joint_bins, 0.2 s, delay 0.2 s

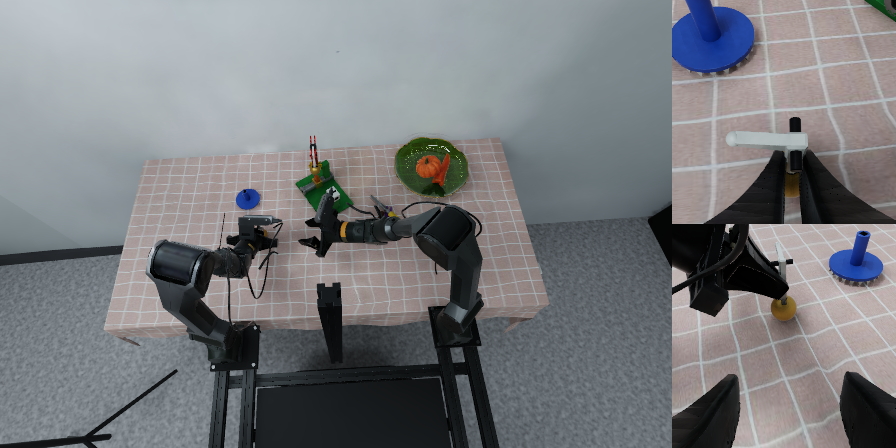R joints 41 107 -44 -42 -36 21, 271 71 91, 29 82 -50, 94 -34 0, 54. L joints -18 96 -16 -10 -35 -2, 308 217 48, 73 -12 -67, -16 -99 0, 6. Camera -187 8 1011, 46 -2 -89, -8 -100 -2

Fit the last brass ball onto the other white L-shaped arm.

128 128 128 128 128 128 139 110 131 122 77 125 147 0
